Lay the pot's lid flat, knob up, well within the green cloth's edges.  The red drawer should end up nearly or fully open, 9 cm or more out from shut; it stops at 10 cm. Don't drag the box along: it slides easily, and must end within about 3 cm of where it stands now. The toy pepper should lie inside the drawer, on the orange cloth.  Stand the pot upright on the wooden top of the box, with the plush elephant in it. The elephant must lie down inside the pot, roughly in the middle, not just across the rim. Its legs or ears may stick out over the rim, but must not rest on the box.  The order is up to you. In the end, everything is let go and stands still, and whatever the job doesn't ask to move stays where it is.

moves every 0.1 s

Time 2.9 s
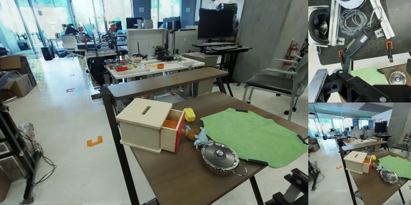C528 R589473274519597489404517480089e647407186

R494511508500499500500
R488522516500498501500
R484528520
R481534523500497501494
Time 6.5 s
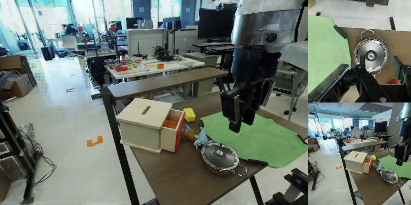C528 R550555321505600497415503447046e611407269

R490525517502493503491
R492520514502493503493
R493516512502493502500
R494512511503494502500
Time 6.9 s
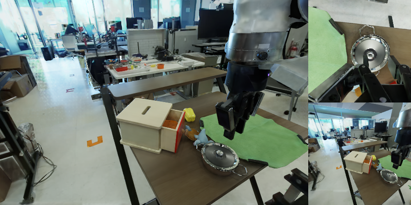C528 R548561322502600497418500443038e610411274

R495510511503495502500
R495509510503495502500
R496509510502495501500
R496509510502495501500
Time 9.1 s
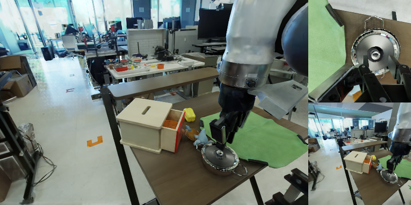C528 R547575327500600501421501438038e604420282

R496531503
R496522503
R497515503
R497510503
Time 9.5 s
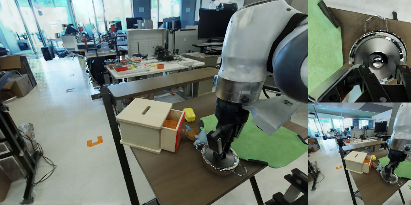C528 R546582327500600500422500438038e601426286

R498507502
R498504501
R499503501
R499503500
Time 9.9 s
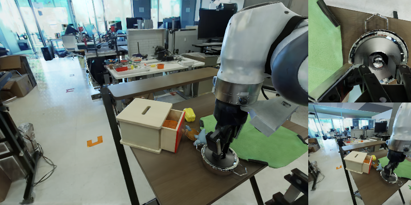C528 R546583328500600500421500438038e601426286

R499503500
R499503500
R499503500
R500503500
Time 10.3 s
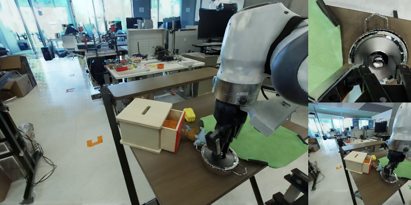C528 R546583328500600501421500439038e601427286

R500503500
R500503499499500500462
R500503499499500500462
R500503499499500500465
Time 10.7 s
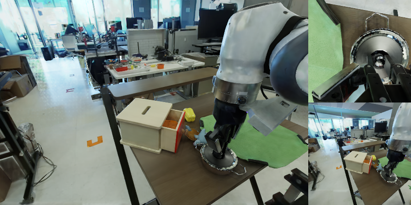C528 R545583328500600501421500439021e601427286

R501503497499500500476
R502503497499500500483
R502502497499500500483
R506485493499500500483
R510468490
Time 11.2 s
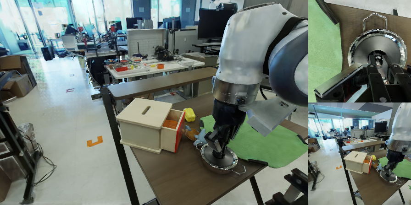C528 R545583328500600501421500439017e601427286

R521464499
R532461509
R539462516
R544468521
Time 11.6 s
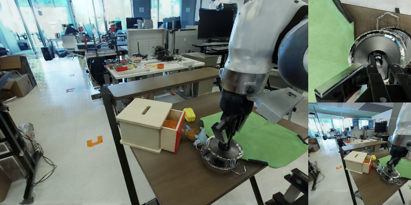C528 R551578333499600502421500439017e606424287

R543474522
R540478521498499498490
R538482522498499498490
R535483525498498499490
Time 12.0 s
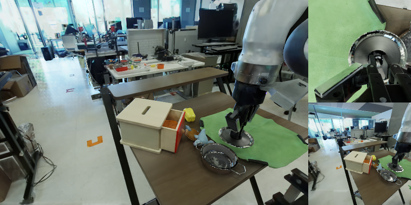C528 R563577342499600502420501439017e612423288

R534484528
R534488530
R533492530
R531496530497499500490
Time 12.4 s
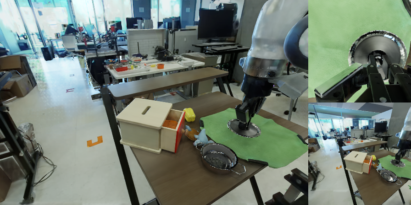C528 R574576352500600502421501439017e618424291

R530503528497499500490
R527508525497499500490
R524509522
R519508518
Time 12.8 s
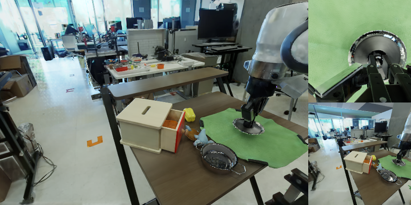C528 R582581360500600502421501439017e622428295

R513507513
R508505509
R505503507
R503501506
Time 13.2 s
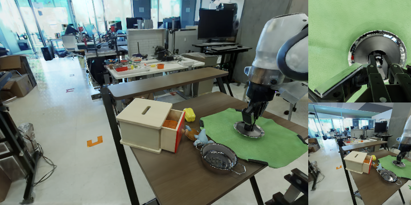C528 R585586362500600500421500439017e623433298

R503499506
R503498506
R503497506
R503498507
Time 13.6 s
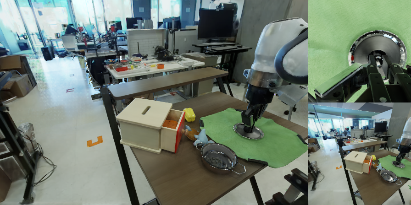C528 R585589362500600500421500439017e623435299

R504498506
R503498505
R503497504
R503497503
R503497503
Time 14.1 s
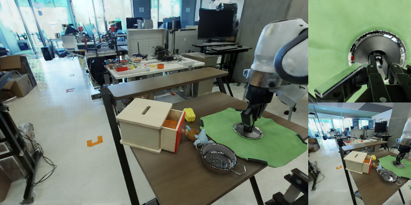C528 R585589363500600500421500439017e623435299

R503497503
R503497502
R502497501
R501497500
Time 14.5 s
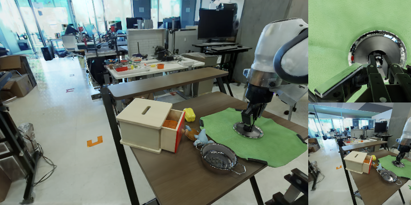C528 R586589364500600500422500438017e623435300

R501498499
R500498499
R500498499
R500498498
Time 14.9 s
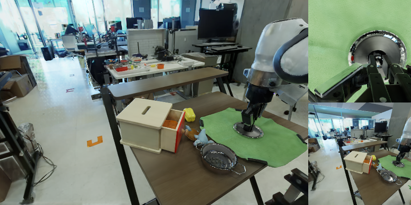C528 R586589364500600500421500438017e623435300

R500498498
R500498498
R500498498
R500498498
R499498498500500500519
R499498499500500500519
R499498499500500500519
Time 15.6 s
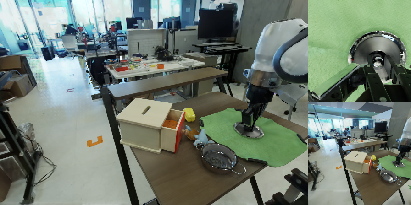C528 R587589364500600500421500438030e623435299

R499497499500500500510
R499479493
R500460486
R491455477
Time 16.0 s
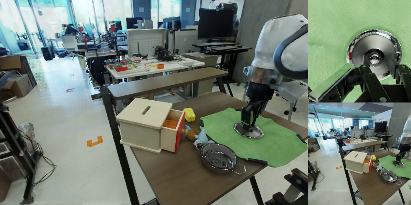C528 R585585363500600500421499438036e623432298

R484456469
R477462463
R482474469
R479481469
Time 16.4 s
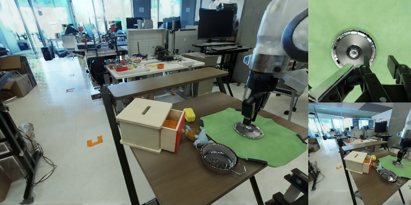C528 R579575355499600499423499437036e622424292

R476485469
R471485466
R477487474
R475487475
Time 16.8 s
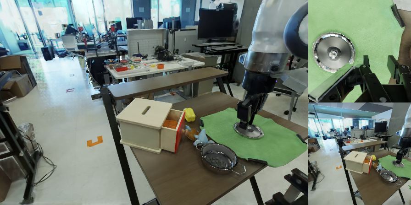C528 R571573347500600498423499437036e618420288

R475487476502503500500
R474488476502503500500
R475489478502502500500
R478491482
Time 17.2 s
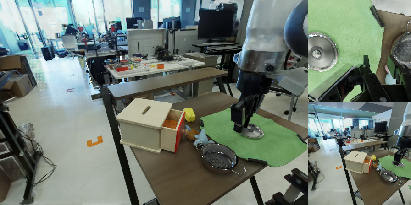C528 R564571341500600498422499437036e615419285

R482494487
R485496490502503500500
R488497492502503500500
R489497493
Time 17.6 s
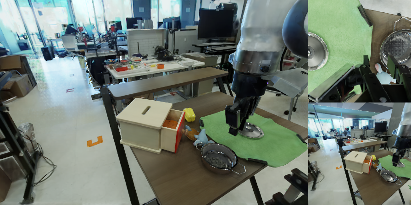C528 R558570337500600498422499437036e613418284

R490498494
R491498495
R491499495
R492499496
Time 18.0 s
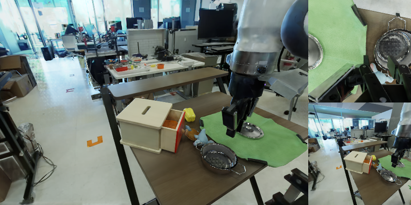C528 R556570335500600498422499437036e611418284

R494499498
R496499499
R498499500
hold
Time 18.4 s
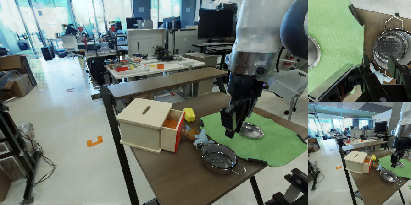C528 R555570334500600498422499437036e611418283

hold
hold
R499498502
R500498502
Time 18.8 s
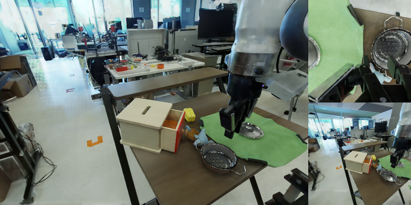C528 R555570334500600499421500439036e610418283

R500498502
hold
hold
hold
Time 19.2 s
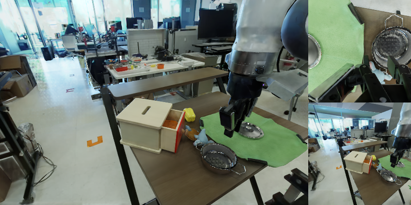C528 R555570335500600500421500439036e610418283

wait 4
R500515501
R500530501
R499542502
R497551502
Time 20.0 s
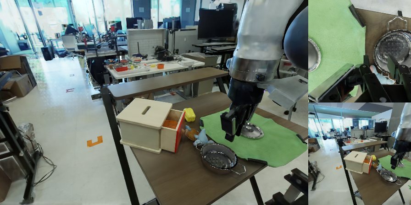C528 R556575334500600501421501439036e608420284

R495548503
R494542506
R493533508
R494527508
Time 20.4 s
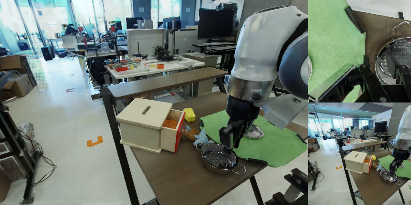C528 R556584333500600500421500439036e605426288

R494521508
R494518507
R495515507
R495512506
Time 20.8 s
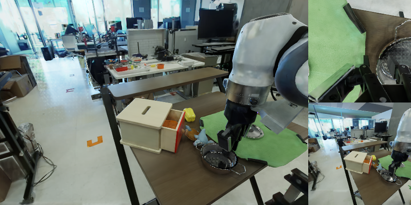C528 R556587334500600500421500439036e604429290

R496511506
R496510506
R496510505
R496510504
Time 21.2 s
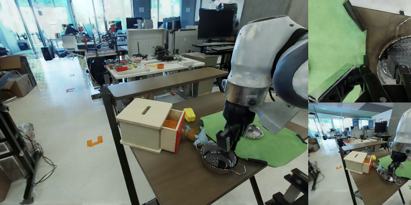C528 R555588335500600500421500439036e603430290

R497508503499500500464
R498505502500500500464
R499501501500500500467
R500498500500500500478
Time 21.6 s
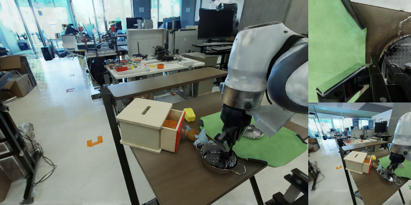C528 R554590336500600500421500439011e603432292

R501497499500500500488
R501497499500500500491
R506479494500500500491
R511461491500500500491
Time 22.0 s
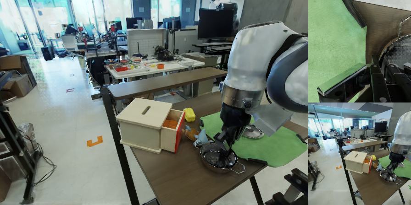C528 R554589336500600501421500439009e603431291

R515440488
R519424484
R514417489498499499491
R506417493497498498491
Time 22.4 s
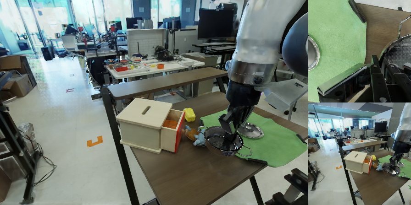C528 R555572337499600502421500439009e609420284

R493435501497497498491
R481453506497497499491
R473469510497497499491
R477483509496498500491
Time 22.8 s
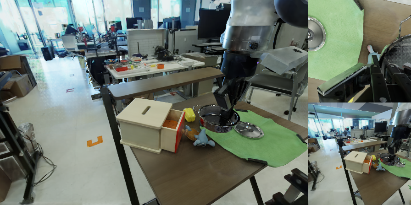C528 R549557340500600503422502438009e611414278

R473489513496498500491
R467492515496498500491
R460493519496498500491
R466496514496498500491
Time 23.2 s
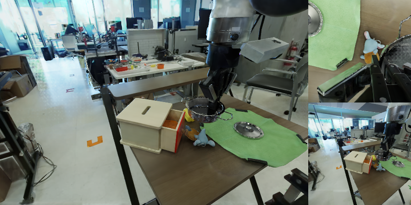C528 R542554345500600504422503437009e609415279

R464497515495498500491
R462498517495499500491
R458497520495499500491
R465498515496499501491
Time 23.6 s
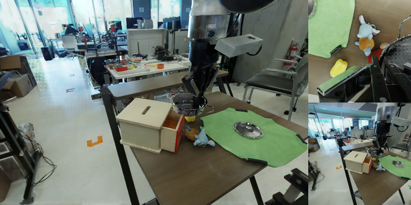C528 R531552351501600504424503436009e604421283

R463499516496500501491
R462500517495500500491
R458500521495500500491
R465500517496500500491
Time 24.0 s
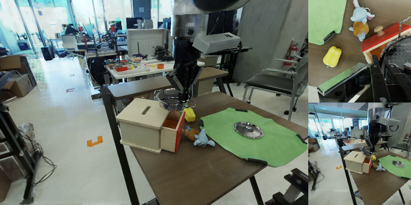C528 R521552357501600503424503435009e599428286

R463504518496499501491
R464507519496499500491
R464508521496499500491
R466508521496499500491
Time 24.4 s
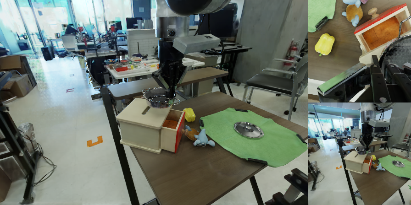C528 R511553362500600503424502435009e594436289

R474507515496499500491
R480510512496498500491
R485511509497498500491
R488512507497497501491
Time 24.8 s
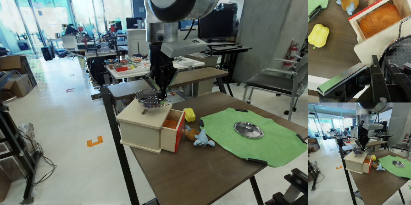C528 R505556365500600503424502435009e590445291

R490511505497497500491
R491509504497497500491
R492507503497497500491
R493506503497498500491
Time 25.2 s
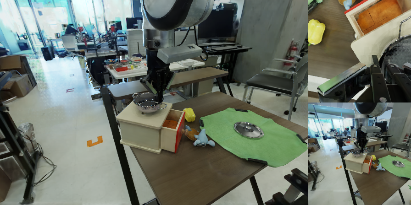C528 R503559367500600503424502435009e588449292

R494506503497498500491
R495505502497498500491
R496503501497497500491
R498501500497497500491
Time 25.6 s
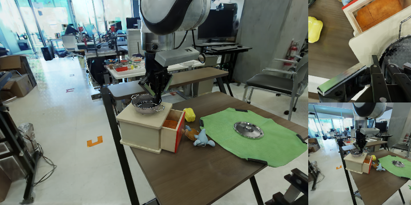C528 R501561367500600503424501434009e586452292

R499499499497498499491
R500498499497498499491
R500498499497498500491
R499499499497498500491
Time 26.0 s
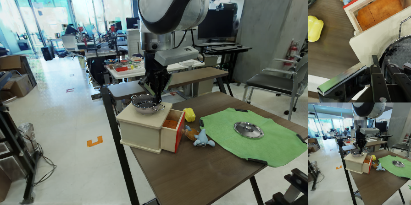C528 R501561368501600502425502433009e586453292

hold
hold
hold
hold
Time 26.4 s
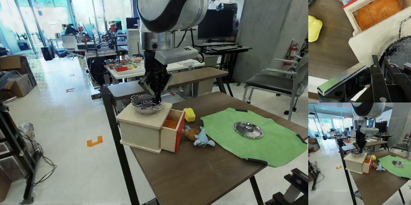C528 R501561367500600500426500433009e586454292

hold
hold
hold
R501499500500501500523
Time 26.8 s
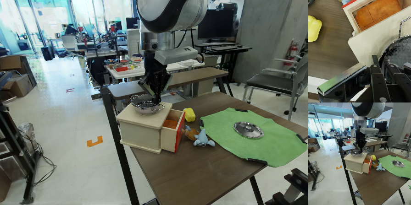C528 R501561367500600500426500433009e586455292

R501499499500501500523
R501499499500500500523
R501499499500500500513
R507480493502499502507
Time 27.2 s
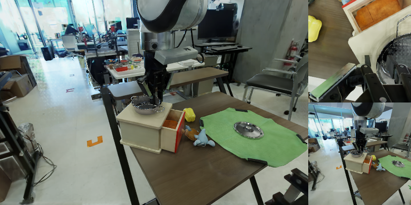C528 R501561367500600500426500433033e586453292

R512460487503498504500
R524455480506497507515
R536457474508495510512
R547465467508494511509
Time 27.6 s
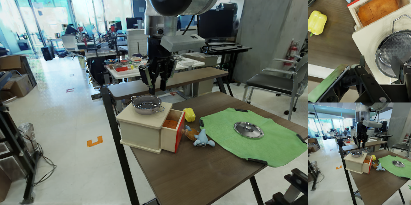C528 R503550367493600506427499431048e591441290

R555484464508494511507
R558500462507494510507
R550507464506494508507
R546513464505494507505
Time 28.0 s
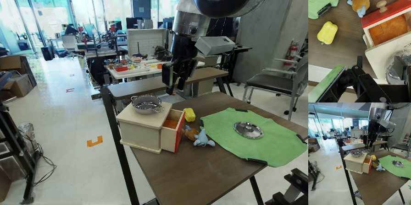C528 R518550363484598512430497428056e603427287

R541514465505495507505
R540515466506495507500
R530509472505495505500
R530511473506495505507
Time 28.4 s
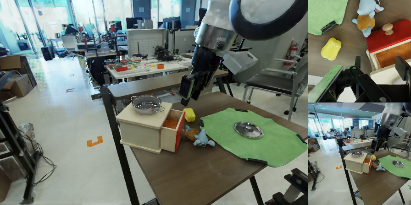C528 R528557357478597515432496427061e608423287

R529512474506495506507
R530514474507494506506
R529514475506494506500
R520507479505495505500
